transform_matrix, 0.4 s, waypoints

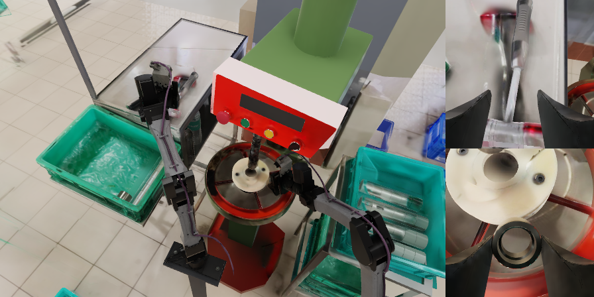R 398 115 93, 48 72 -50, 83 -56 -1, 52. L 430 580 403, 96 8 -27, 9 -100 3, 52. Camera -317 110 1129, 60 20 -77, 34 -94 2
right matrix: 0.286 0.831 0.476 0.398 0.407 -0.556 0.725 0.115 0.867 -0.013 -0.498 0.093; gripper: 0.052
left matrix: 0.268 0.086 0.960 0.430 0.049 -0.996 0.076 0.580 0.962 0.026 -0.271 0.403; gripper: 0.052

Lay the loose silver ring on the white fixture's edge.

right matrix: 0.268 0.838 0.476 0.413 0.406 -0.546 0.732 0.156 0.873 -0.003 -0.487 0.100; gripper: 0.011
left gripper: 0.050
